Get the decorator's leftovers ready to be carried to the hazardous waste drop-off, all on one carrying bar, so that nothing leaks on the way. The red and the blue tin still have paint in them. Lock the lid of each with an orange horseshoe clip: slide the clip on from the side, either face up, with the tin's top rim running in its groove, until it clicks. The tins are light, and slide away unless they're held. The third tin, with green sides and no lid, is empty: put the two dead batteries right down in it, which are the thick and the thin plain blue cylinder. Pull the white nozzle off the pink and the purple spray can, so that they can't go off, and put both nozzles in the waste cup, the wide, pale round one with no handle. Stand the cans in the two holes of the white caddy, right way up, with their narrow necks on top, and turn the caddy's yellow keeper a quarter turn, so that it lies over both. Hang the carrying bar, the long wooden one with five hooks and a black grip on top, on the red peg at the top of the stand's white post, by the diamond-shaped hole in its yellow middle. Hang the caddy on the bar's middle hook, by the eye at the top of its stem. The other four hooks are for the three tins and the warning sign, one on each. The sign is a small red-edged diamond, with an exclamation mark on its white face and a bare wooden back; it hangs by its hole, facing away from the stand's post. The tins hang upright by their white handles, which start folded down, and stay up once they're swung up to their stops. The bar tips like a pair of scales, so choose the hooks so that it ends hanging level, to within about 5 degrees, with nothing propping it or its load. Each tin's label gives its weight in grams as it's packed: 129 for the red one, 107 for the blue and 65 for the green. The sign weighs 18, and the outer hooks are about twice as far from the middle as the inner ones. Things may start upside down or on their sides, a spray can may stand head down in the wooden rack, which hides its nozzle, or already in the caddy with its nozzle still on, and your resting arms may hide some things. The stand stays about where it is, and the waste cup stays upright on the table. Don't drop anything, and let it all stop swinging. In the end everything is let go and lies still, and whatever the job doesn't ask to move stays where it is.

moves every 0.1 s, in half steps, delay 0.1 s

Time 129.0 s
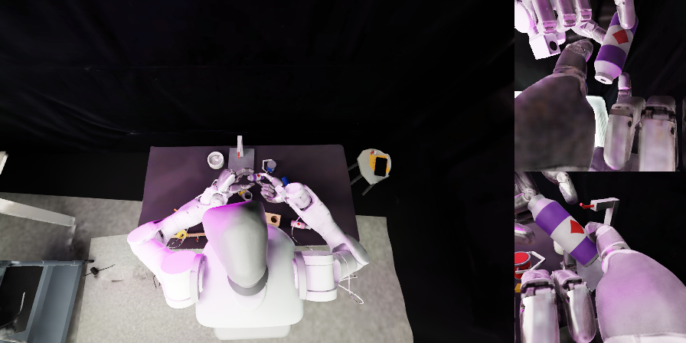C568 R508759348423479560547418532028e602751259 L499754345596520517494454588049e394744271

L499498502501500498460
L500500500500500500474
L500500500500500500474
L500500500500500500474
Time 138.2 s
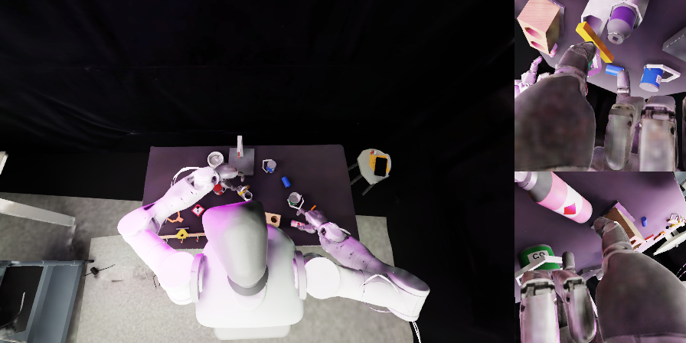C568 R561800301460592501494499400049e623705230 L482783347539590480547499588040e392728282

R500512494502496486500
hold
hold
hold
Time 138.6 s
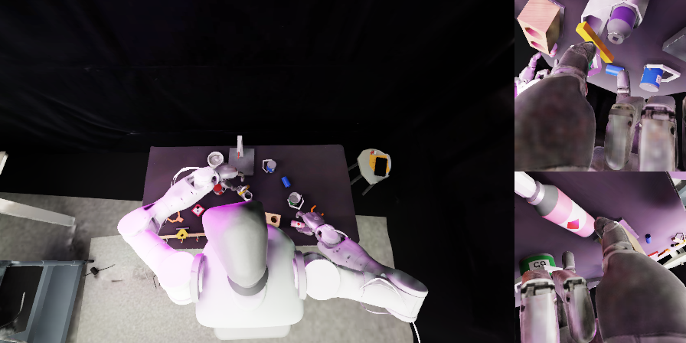C568 R561801300466594501496500400049e623707233 L482783347539590480547499588040e392728282

hold
R491520502
R483542501
R481544501
R488542505
R488524507e490554457
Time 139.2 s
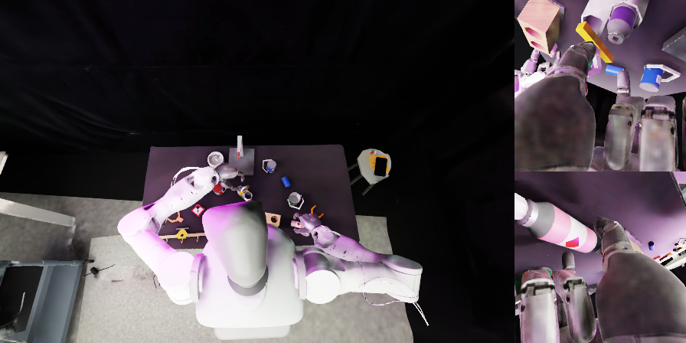C568 R557810300467594501496500400049e624709241 L482783347539590480547499588040e392728282

R493506502
hold
hold
R501500498500498500460
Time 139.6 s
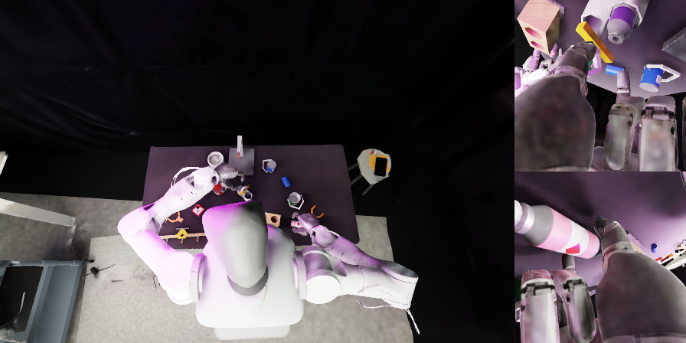C568 R557811301466594502496500400049e623714237 L482783347539590480547499588040e392728282

R501500498500498500460
R500500500502500501474
R500500500502500501475
R500500500500500500475
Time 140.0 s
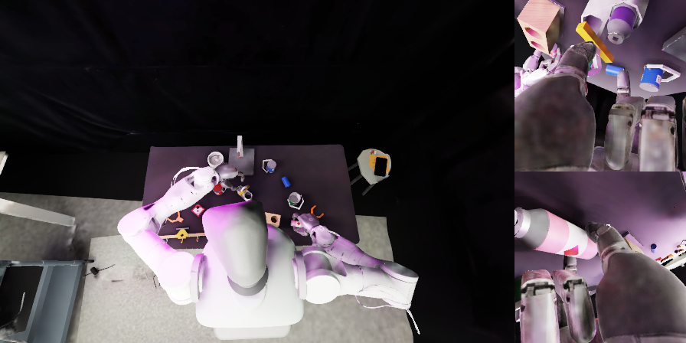C568 R557811300466594502496501400029e623714237 L482783347539590480547499588040e391727281

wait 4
L502480494514506494496
L503458489527512487500
L508438481541518481500
L513426479551524478500
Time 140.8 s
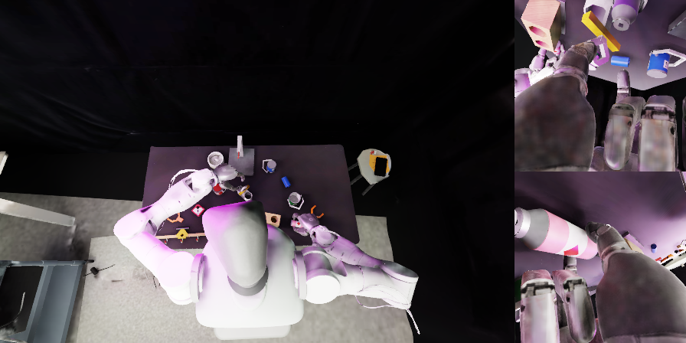C568 R557811300466594502496501400029e623714237 L483775344546589493554478581039e388726277

L517426478553526476500
L521428479553526476500
L523432478551526476500
L528434477551528476500
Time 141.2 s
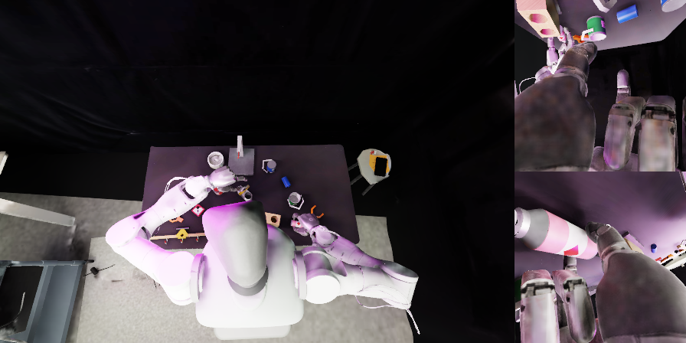C568 R557811300466594502496501400029e623714237 L488759340562577516560440554039e385725273

L535450479548526479500
L541462481543524482500
L541480483533520489500
L539492487523516492500e517504526
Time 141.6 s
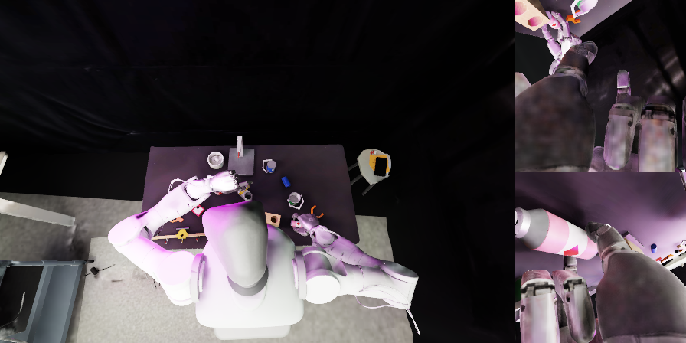C568 R557811300466594502496501400029e623714237 L495751336575561525558421521039e386727274

L523496492512508495500e509496517
L507498498
hold
hold
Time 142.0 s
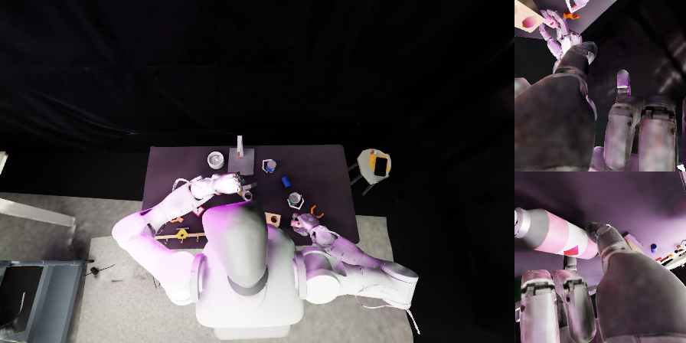C568 R557811300466594502496501400029e624711241 L498751335577559526557419515039e388727277

hold
R500468500
R500436500
R499438496
R499444496
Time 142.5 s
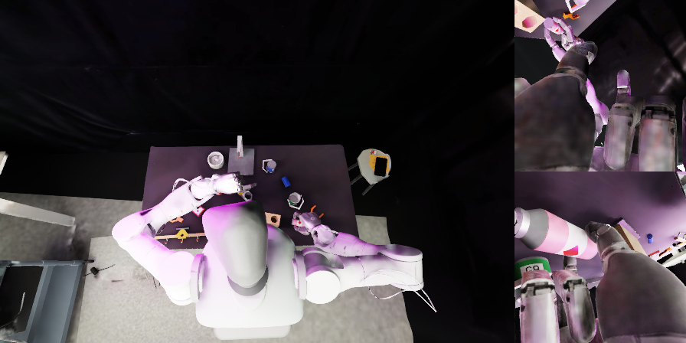C568 R556801300465594502496501400029e624698254 L498751335577558526557419515039e388727277

R504468501e488454526
R501492502e502494488
hold
hold
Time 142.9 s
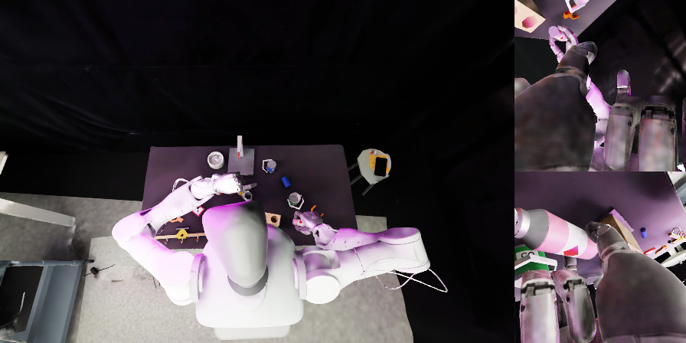C568 R557797301466594502496501400029e620687265 L498751335577558526557419515039e388727277

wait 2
R500476506492504506490
R498452512486508512490
R492432535479512521490e485432487
R485422552472516525490e494446457
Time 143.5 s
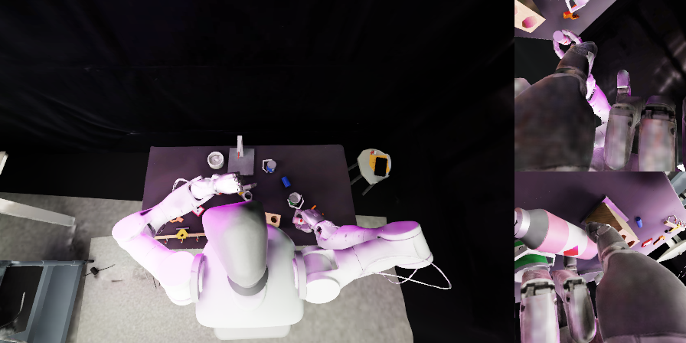C568 R555786305454589492489485402029e618679264 L498751335577558526557419515039e388727277

R475422570471518529490
R471430577471518529490
R470436572473518527490e522544467
R472442567474516526490e528568469
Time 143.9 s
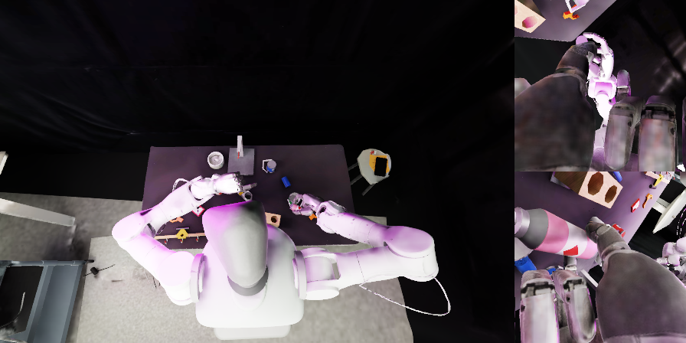C568 R550773318438576482482464408029e620678259 L498751335577558526557419515039e388727277

R478458552480512519490
R485472535485510514490
R493486517493506508490
R499496504
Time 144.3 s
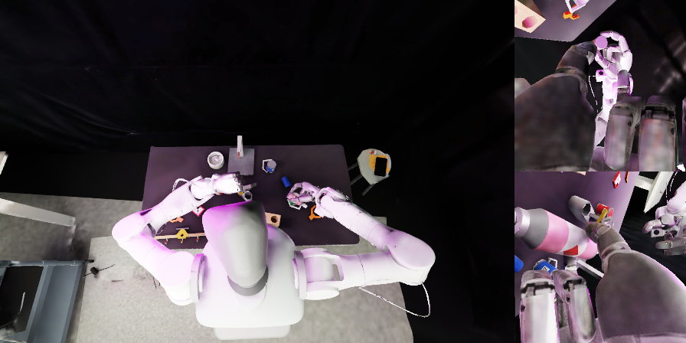C568 R547767326429567478481452414029e623688256 L498751335577558526557419515039e388727277

hold
hold
hold
R501500502e501504498
R504498507496506505490e502510494
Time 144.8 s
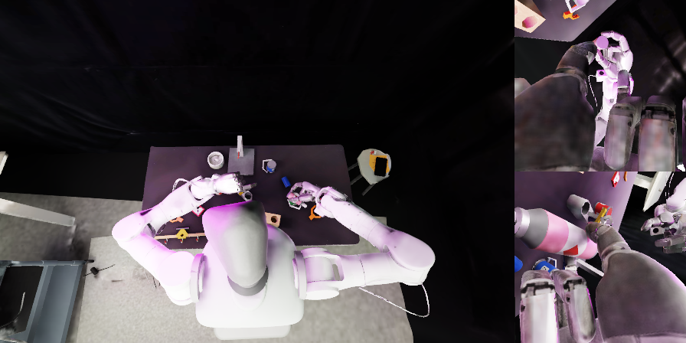C568 R547767326428566479481452414029e623689255 L498751335577558526557419515039e388727277

R506496514495514511490e503516489
R509494519493520517490e505524485
R509492526491526522490e505532483
R503490530488528526490e505540485
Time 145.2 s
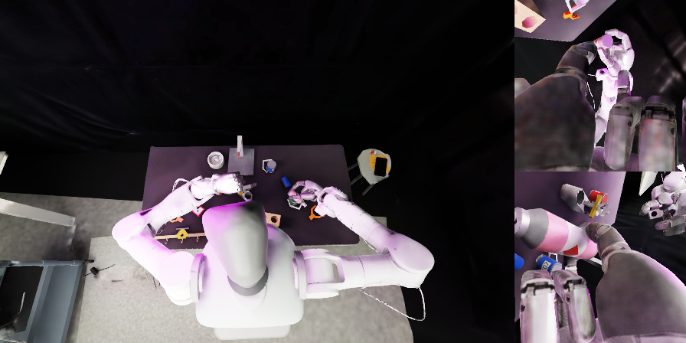C568 R549765330418556486475445421029e624694253 L498751335577558526557419515039e388727277

R498490535486530531490e503548490
R489490536485528537490e501554496
R478490537482526540490e498558506
R466490538479522542490e495560517
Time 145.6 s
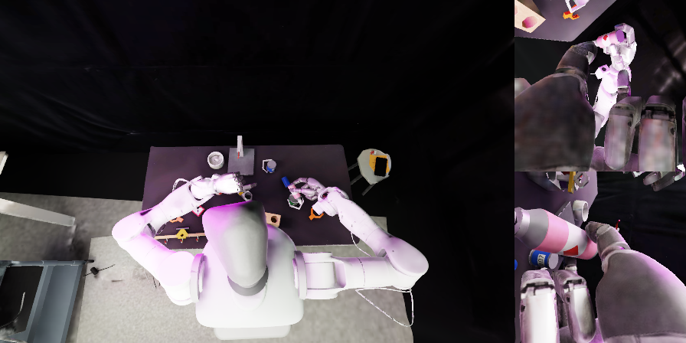C568 R546763338405531500477429434029e624704253 L498751335577558526557419515039e388727277

R453490540477518543490e489558530
R439488538477512543490e486554542
R428486537476508539490e480548553
R421486533475504536490e477538562
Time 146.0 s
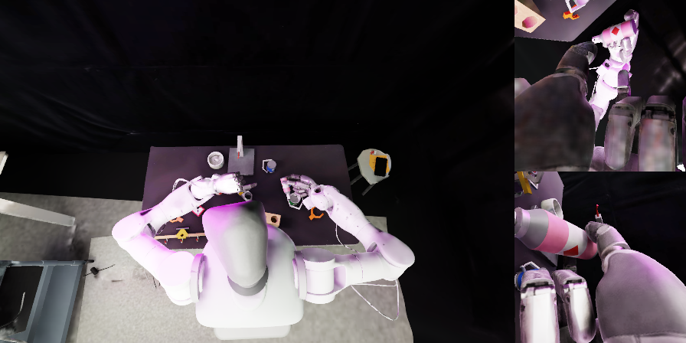C568 R534761346400501508495413450029e621715260 L498751335577558526557419515039e388727277

R416484529474498532490e473526569
R413484526476494524490e469516574
R415484520478492518490e468504574
R421486518477492514490e466492571
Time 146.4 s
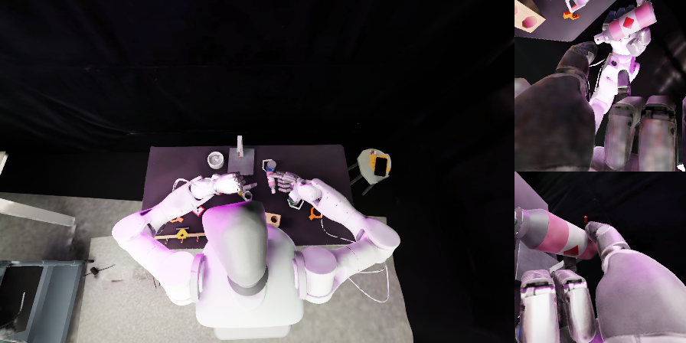C568 R517759351402483507514406468029e615719274 L498751335577558526557419515039e388727277

R431488515479492508490e465482567
R440490513484492504490e467476561
R450494512487492500490e469472553
R462496509489494497490e473472542
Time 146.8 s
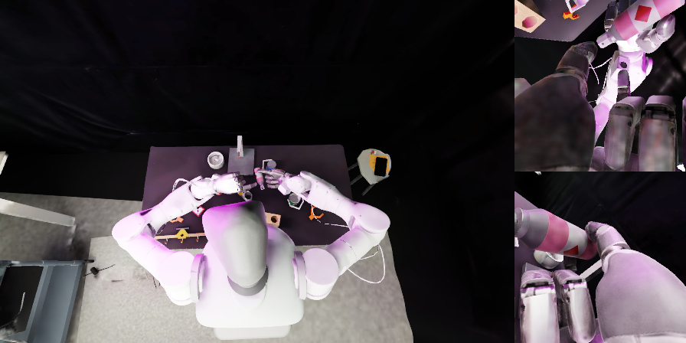C568 R504757354402480504519404482029e609715287 L498751335577558526557419515039e388727277

R472494508491496495490e478474531
R481496507494496498490e485480523
R489498503e490488514
R496498501e496496505
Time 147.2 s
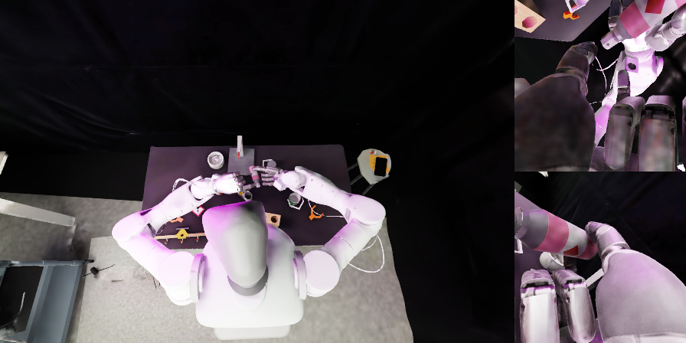C568 R500756356402482503517402487029e605711292 L498751335577558526557419515039e388727277

hold
hold
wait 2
L517512505
L534526510502502501500
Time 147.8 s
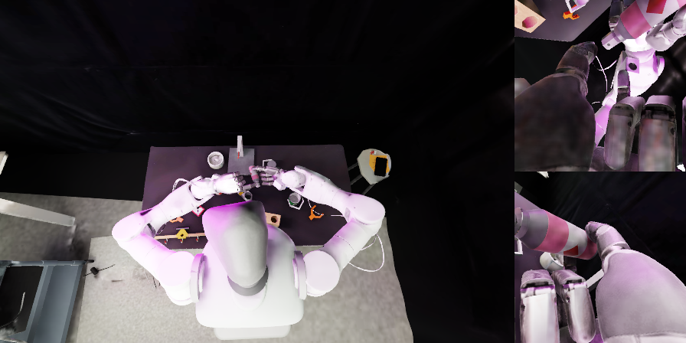C568 R500756356402482503518403486029e605710293 L500752335577558526557419515038e389728278

L541530510
L536528511
L522516504
L506504500
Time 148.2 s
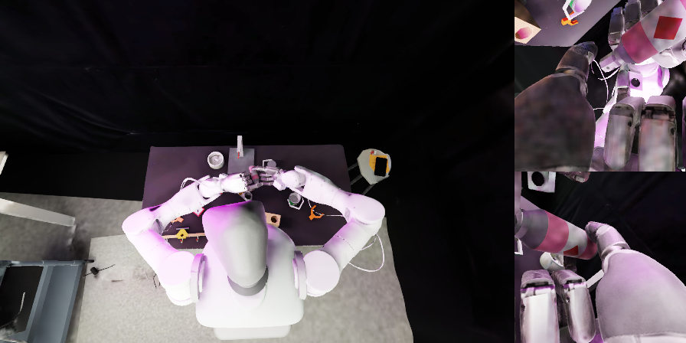C568 R500756356402482503518403487029e605710293 L506757337577558526557419514038e394731282

hold
hold
L500500500500500500463
L500500500500500500463
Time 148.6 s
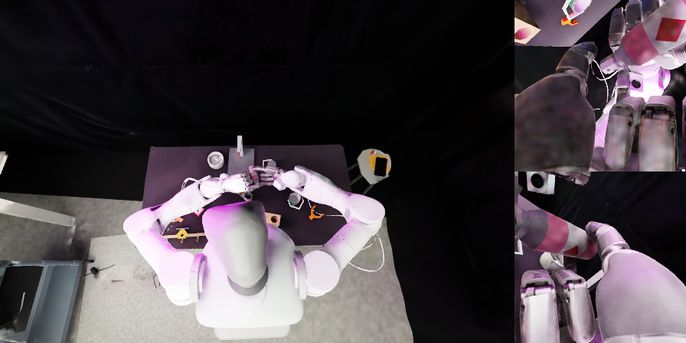C568 R500756356402482503518403486029e605710293 L506757337577558526557419514013e394732282

L500500500500500500490
L501498498501500498491
L500498500501500498491
hold
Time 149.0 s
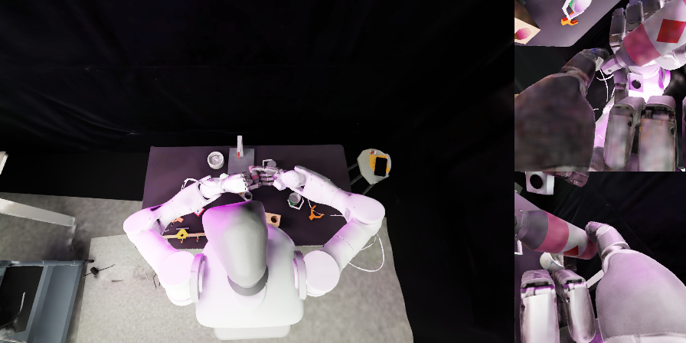C568 R500756356402482503518403486029e605710293 L506757337577558526557419514012e394732282

hold
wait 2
L506500487
L510500474
L507502471499500502491
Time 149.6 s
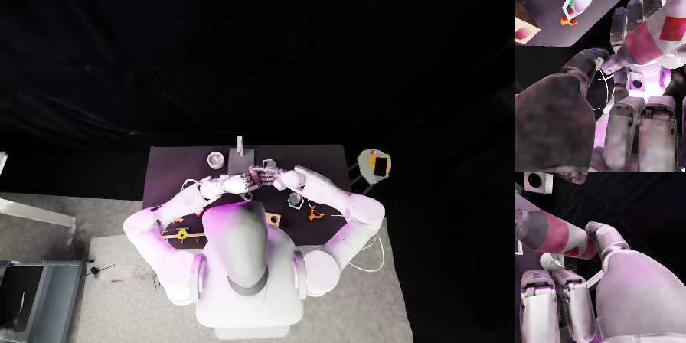C568 R500756356402482502518403487029e605710293 L507757335577558526556419514012e394732281

L500506479497496503491
R523504499515498498490 L476522510491488508491
R549508496528496496490 L456530537489484509491
R576514496543494494490 L434538562483476514491
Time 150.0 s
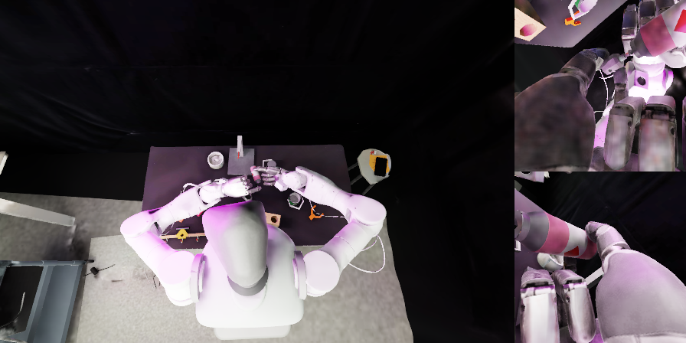C568 R505757355401483499516404476029e608710290 L503760336573562528558421521012e391731279

R593516494554492495490 L422544573480472517491
R602518493556492494490 L416546579480470519491
R604518494558492494490 L415548581480470519491
R604518494558490494490 L416548579478470518491
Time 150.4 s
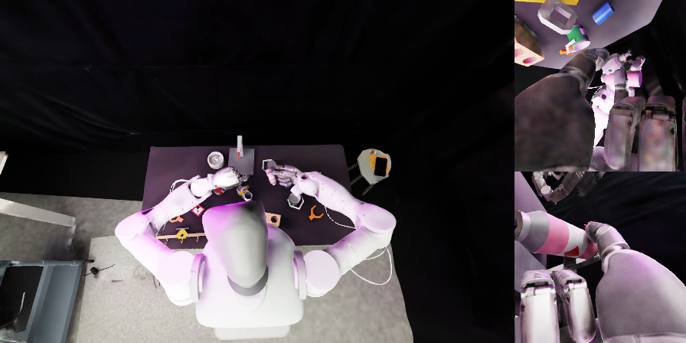C568 R526761354401491487515422439029e614710282 L486769353558575532560434545012e389729278

R604518494559490492490 L416548579478468518491
R596516493554492493490 L416546579480468517491
R590516493549492496490 L416546579480470517491
R568512495538494497490 L416546579478470518491e518490530
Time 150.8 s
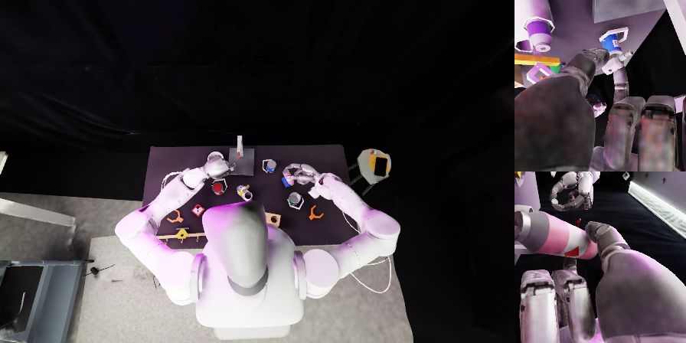C568 R548765353402504479517455412029e616711277 L466781372537588530553453571012e392727282

R547508495526496497490 L418546578478470518491e525490537
R521504498513498500490 L423544577480472517491
R504500499 L426542572481472515491
Re503514489 L445532552484478512491
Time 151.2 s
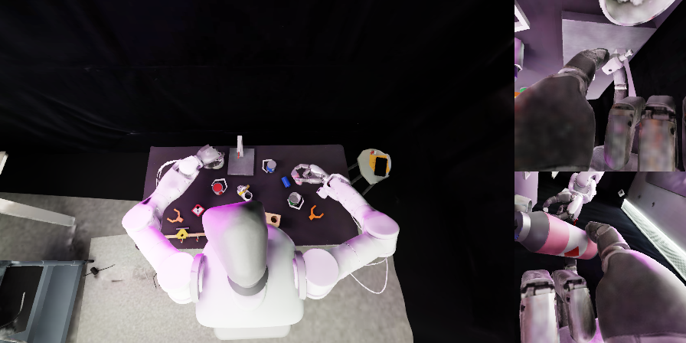C568 R553766352403507478518463409029e616712276 L451788387522594524542468585012e396727287

Re504516487 L462524537489486509491
L480514517494494505491
L495506503
hold
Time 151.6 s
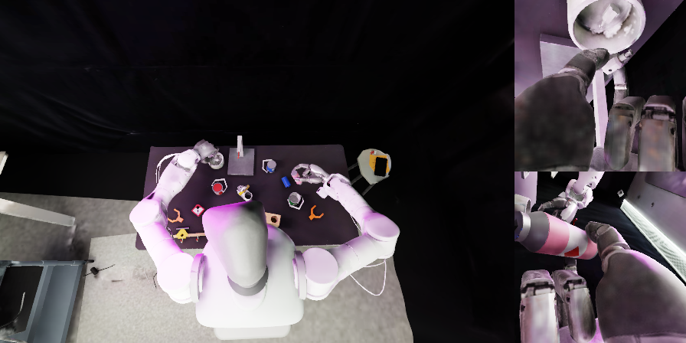C568 R553765352403507478518463409029e617714275 L446791391517596521538474589012e401727291

hold
hold
hold
hold
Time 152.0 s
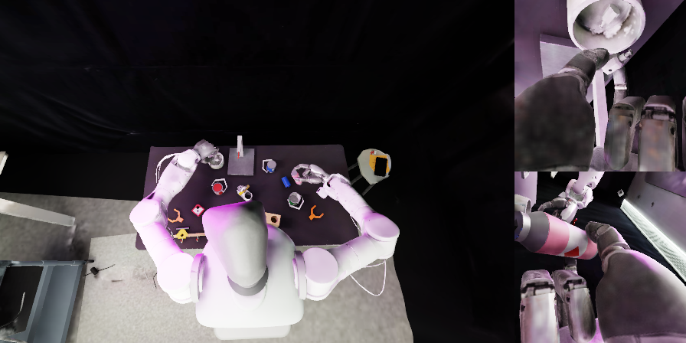C568 R553765352403507478518463409029e617714275 L446791391517596521538474589012e401727291

hold
hold
L500526500
L500550500
L502556499
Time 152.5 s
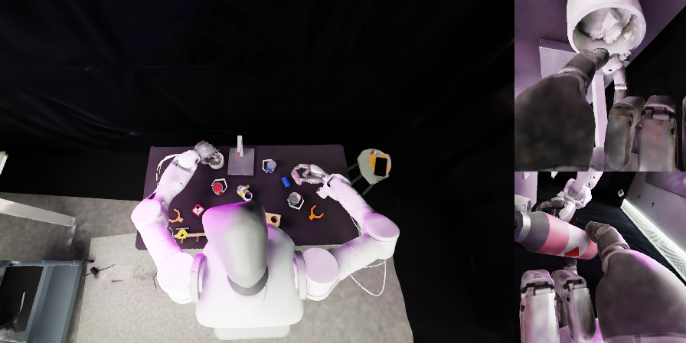C568 R553765352403507478518463409029e617714275 L446797391517596521538474589012e402729292

L502550501
L502528501
L502506499
hold
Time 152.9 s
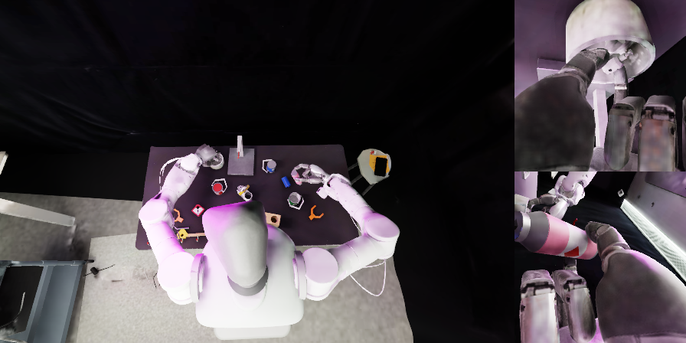C568 R553765352403507478518463409029e617714275 L446803391517596521538474589012e406732293

hold
hold
L498500501499500502514
L499500502500500500514
L500500500500500500512
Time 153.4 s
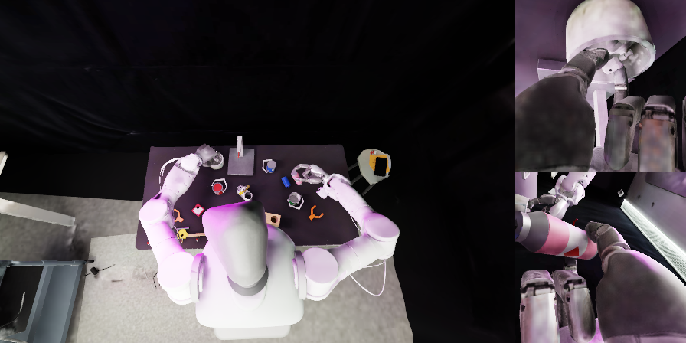C568 R553765352403507478518463409029e617714275 L446803392517596521538474589019e406732293

hold
hold
hold
hold
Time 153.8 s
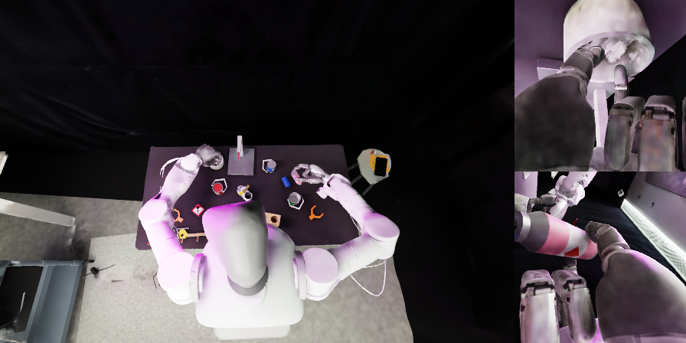C568 R553765352403507478518463409029e617714275 L446803391517596521538474589021e405731293

L500474500
L500448500
L499440504
L499450504
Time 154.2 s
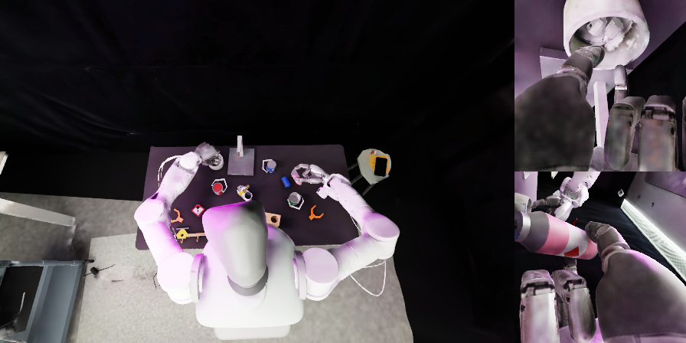C568 R553765352403507478518463409029e617714275 L446795391516597520538475589021e403729292

L499472504
L499490502
hold
hold
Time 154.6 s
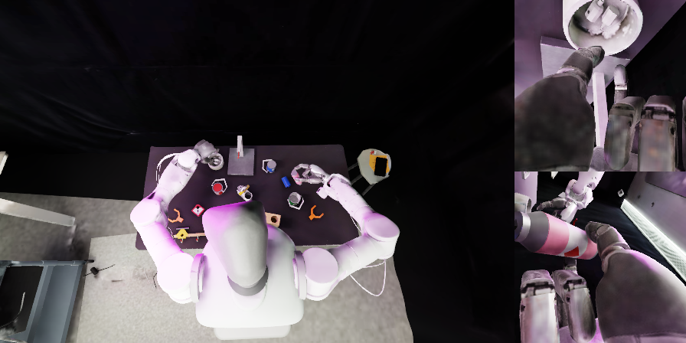C568 R553765352403507478518463409029e617714275 L446792391516597520538475589021e401727291

hold
R475496499496506505490 L503484482492494485530
R449490497495512509490 L505472462484490470530
R422484496494518515490 L503462440477486458516
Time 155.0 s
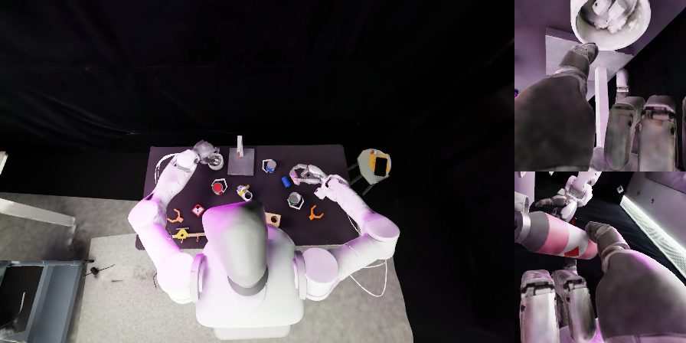C568 R547764352402503482516462409029e617714275 L447789387527595515532476592048e397727288

R406480495490522520490 L507454427472484448500
R398480493487522521490 L509456428469482443500
R396480492489522522490e486538506 L514460433469482443500
R393480493489524522490e480550513 L516466438471482443500
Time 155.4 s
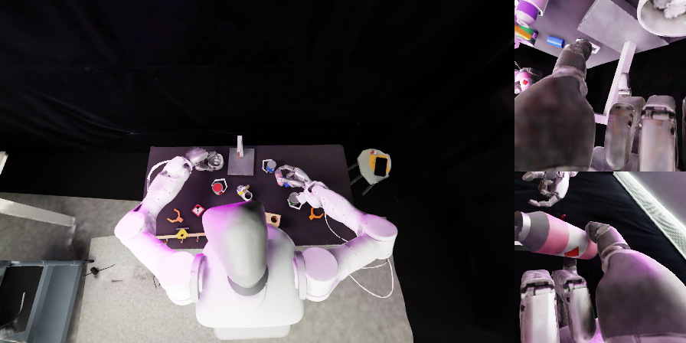C568 R526760351401487499507457410029e615719276 L450779372563578501512489599050e388728277

R394482491487524523490 L522468442472482441500
R392480491489522524490 L525472445472482441500
R392478493489522522490 L526474447473480444500
R398478493490522520490 L529478450473480444500
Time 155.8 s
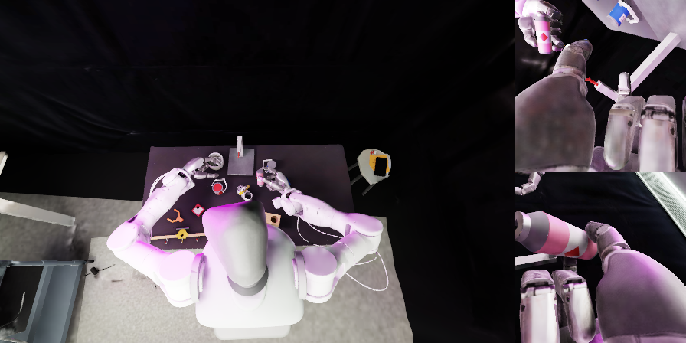C568 R503756349406471518499449414029e607731280 L455772360590543499497508600050e384730267

R407480491490520520490e434588505 L531480453472480441500
R429486493494514515490e442580491 L533480453472480441500
R449492495495510511490 L533482453473480442500
R475496499496506505490 L534484456473480442500
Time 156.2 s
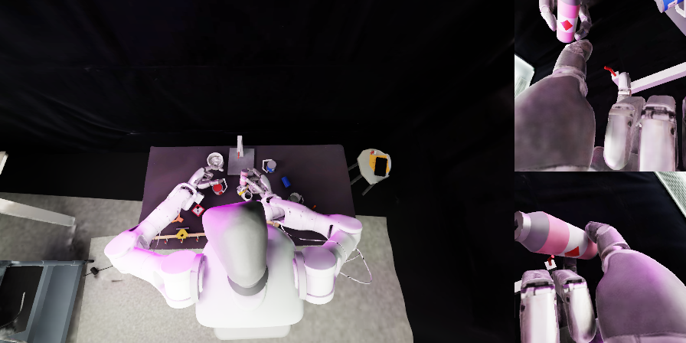C568 R487752348412463531495444417029e596744281 L462768350600500509492532594050e383733259

R494498500 L536486456473480442500
Re497522476 L537490459473480442500
Re494528471 L539494461471480443500
L541500466472480446500
